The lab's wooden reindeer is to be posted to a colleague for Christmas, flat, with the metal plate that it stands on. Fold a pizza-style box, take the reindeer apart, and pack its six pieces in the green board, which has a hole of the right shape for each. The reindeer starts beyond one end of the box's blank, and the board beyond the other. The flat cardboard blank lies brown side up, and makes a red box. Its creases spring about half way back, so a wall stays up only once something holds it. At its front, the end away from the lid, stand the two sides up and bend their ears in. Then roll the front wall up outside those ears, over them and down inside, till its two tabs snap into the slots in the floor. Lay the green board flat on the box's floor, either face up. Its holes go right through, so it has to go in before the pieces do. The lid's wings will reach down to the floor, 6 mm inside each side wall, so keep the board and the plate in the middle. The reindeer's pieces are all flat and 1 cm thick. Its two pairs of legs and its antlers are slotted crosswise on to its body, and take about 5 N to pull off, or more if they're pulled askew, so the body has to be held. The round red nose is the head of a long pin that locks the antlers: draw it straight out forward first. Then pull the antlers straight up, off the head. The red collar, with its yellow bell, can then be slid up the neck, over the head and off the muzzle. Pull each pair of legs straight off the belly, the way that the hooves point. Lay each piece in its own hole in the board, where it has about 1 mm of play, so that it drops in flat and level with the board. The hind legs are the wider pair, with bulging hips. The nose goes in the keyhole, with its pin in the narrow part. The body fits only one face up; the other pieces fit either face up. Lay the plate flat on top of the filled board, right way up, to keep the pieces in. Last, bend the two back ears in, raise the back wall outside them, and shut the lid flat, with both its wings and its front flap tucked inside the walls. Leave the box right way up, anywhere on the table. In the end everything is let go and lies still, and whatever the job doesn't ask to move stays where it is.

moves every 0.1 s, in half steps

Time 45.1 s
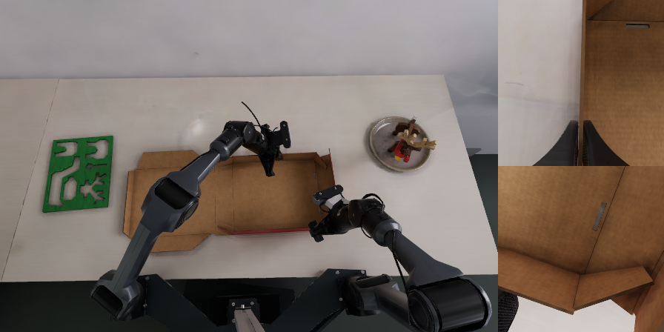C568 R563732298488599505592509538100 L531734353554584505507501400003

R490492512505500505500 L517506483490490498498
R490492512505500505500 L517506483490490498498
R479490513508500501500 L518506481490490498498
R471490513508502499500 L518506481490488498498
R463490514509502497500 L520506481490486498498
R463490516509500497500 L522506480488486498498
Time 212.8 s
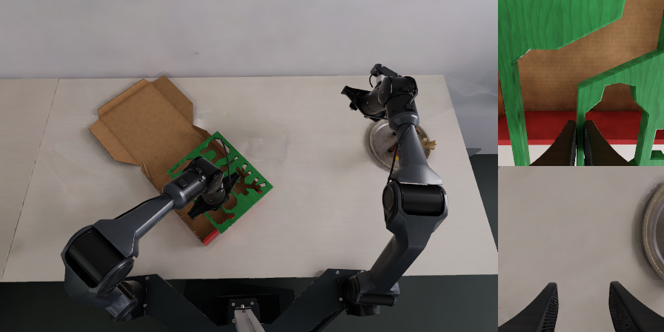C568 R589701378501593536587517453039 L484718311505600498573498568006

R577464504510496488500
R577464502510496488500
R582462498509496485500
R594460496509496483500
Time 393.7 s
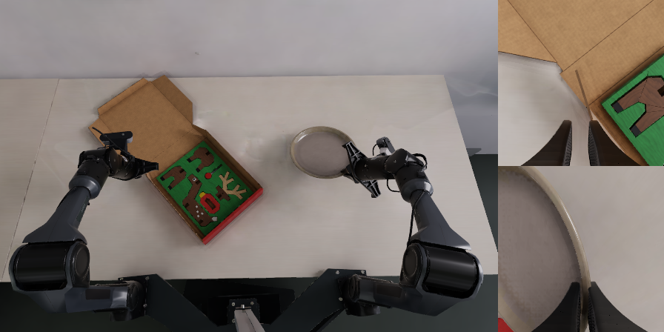C568 R574715335472592528553539424005 L423718335501596527600497505012

R420466506513478496496 L460514531512526502500
R442470508513482496496 L469512527508518501500
R440470508513482498496 L468508531510518502488
R432468508513482498496 L461508534512520502488
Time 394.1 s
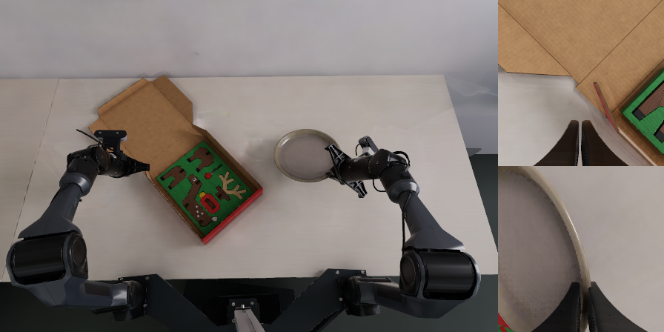C568 R562714333470592525559538429005 L417719339504595531600499493001

R416466505513478498496 L457508537514526502500
R437466511514482499496 L466506531512518502500
R438462515516482499496 L484504522508510499500
R430460516516480501496 L496504513
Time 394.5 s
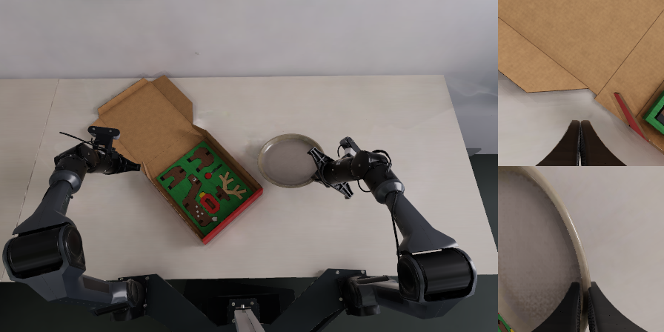C568 R552713330469593521566537435005 L412719342506594534598500483000

R414458513516478501496 L500506510
R434464515516482503496 L501506508
R430468514514482502496 L501506508
R425470513512480502496 L501504508
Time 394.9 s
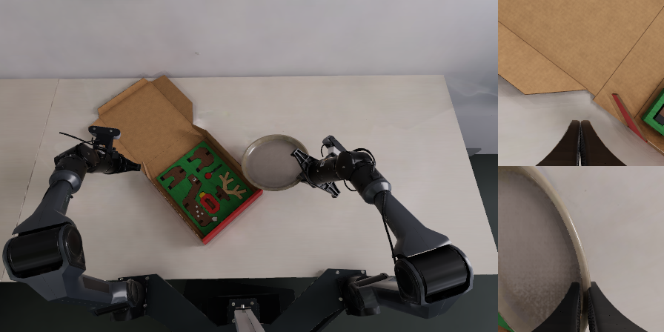C568 R541711329467592520571538441005 L412719342507594535598500482000

R409468510512478502496 L501506508
R431470512512482502496 L501506508
R429470510512482502496 L501506508
R421468508512480502496 L501504508
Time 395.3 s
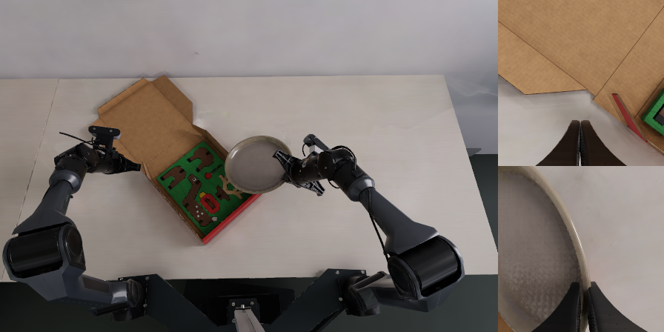C568 R529710328465592518576539448005 L412719342507594535598500482000

R408468504510476502496 L501504508
R430470504509482504496 L501504506
R428470503509482504496 L501504506
R420470502509480504496 L501504506
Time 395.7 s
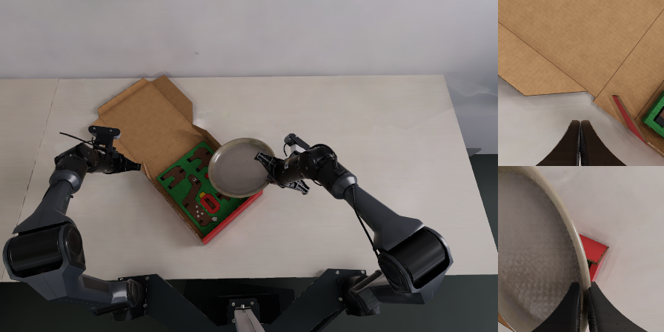C568 R518709327464592515580539455005 L412720342507593535598500482000

R407468500509476504496 L501504506
R429468501509480504496 L501504506
R427468501508480503496 L499502506
R419468500508478503496 L499502506
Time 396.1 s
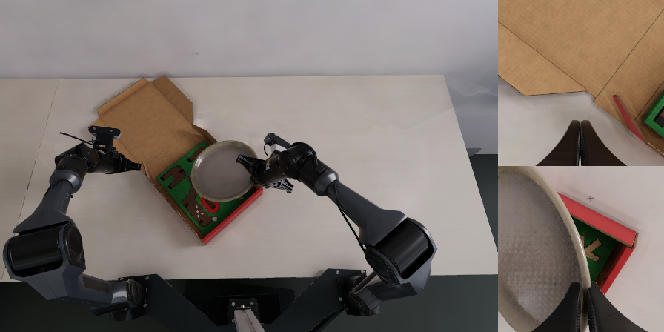C568 R507708326463592512584539462005 L412720342507593535598499482000

R411468498509476506496 L501502506
R427470497509480506496 L501502506
R443486502509484506496 L501502504
R455500504507488505496 L501502504
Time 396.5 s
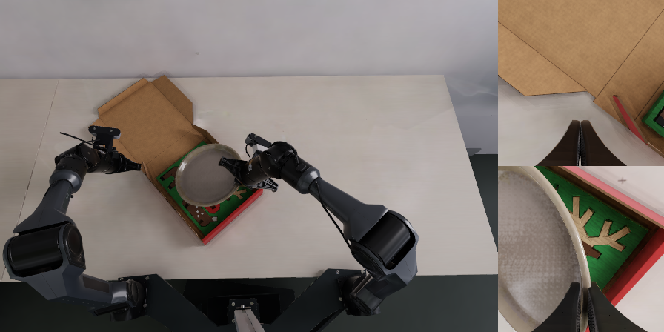C568 R498708324462592509587538469005 L412720342507593535598500482000

R458506507507488505496 L501502504
R464496510511490508496 L501502506
R469492513513492508496 L499502506
R473490513512492510496 L499502504
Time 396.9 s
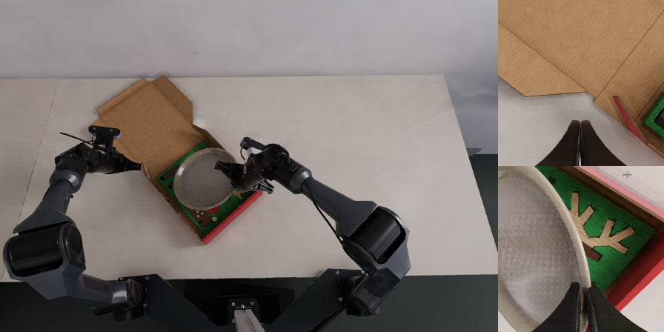C568 R495712324463593508588537470005 L412720342507593535598499482000

R477494512511494508496 L499502504
R480498509509494508496 L501502504
R482498509509494508496 L501502504
R482496509509494508496 L501502504
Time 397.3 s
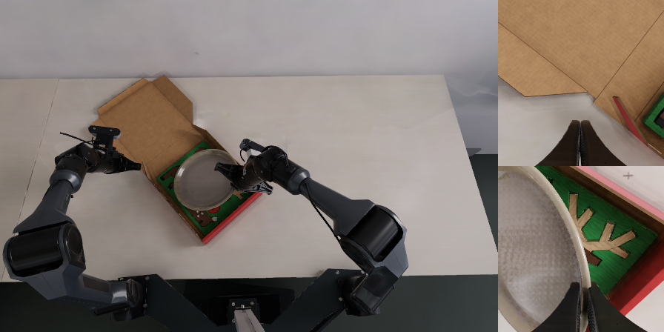C568 R495715324463593508588538470005 L412720342507593535598499482000

R482494509509492508496 L499502504
R482490509509494508496
R482484511511494508496
R482480511511494508496
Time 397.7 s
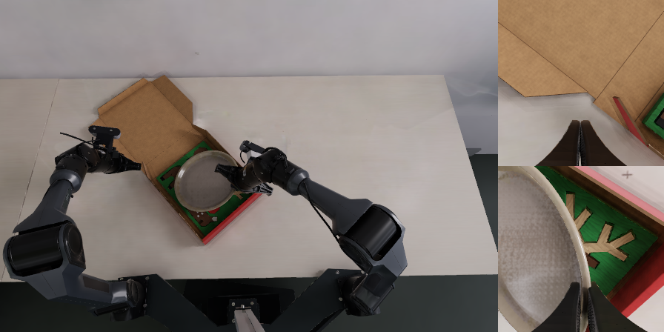C568 R495717324463593508588538471005 L412720343507593535598499483000

R482478511509494508496
R482478509509494508496
R482478509509494508496
R482478509509494508496
R482478509509494508496
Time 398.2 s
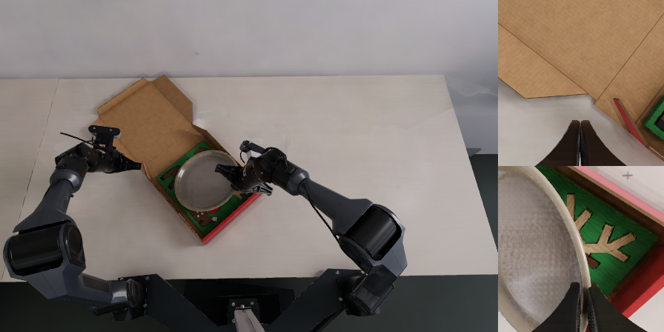C568 R495717324463592508588538471005 L412720343507593536599499483000

R482478509509494508496
R482480509509494508496
R486480508507496505496
R491484506505498505496
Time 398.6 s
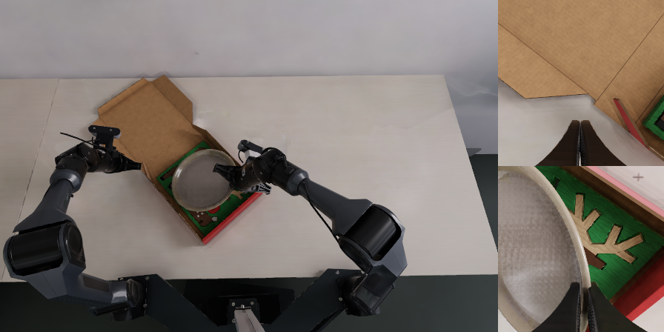C568 R494717324461592509588540474005 L412720343507593536599499483000

R493486505
R495486505
R495486505
R495486505
R495488505
R495486505
R495486505
R495486505
R495486505
R495486505
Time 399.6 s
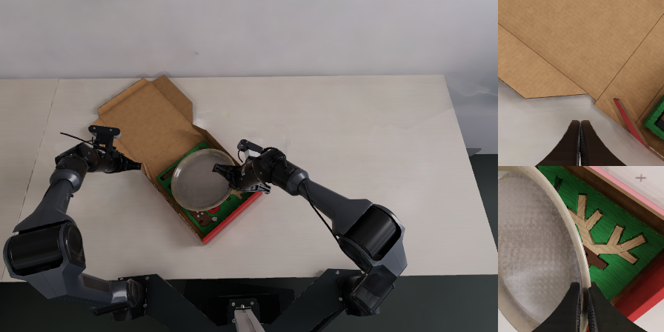C568 R493716324460591509588541474005 L412720343507593536599499483000

R497488504
R498490502
R498492502
R498494502
R500494502
R500494502
R500494502
R500494502
R500494502
R500494502
R500496502
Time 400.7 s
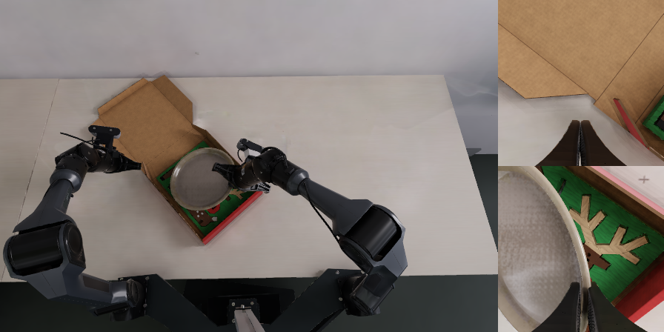C568 R493715325460591510587541475005 L412720343507593536599499483000

R500496500
hold
hold
hold
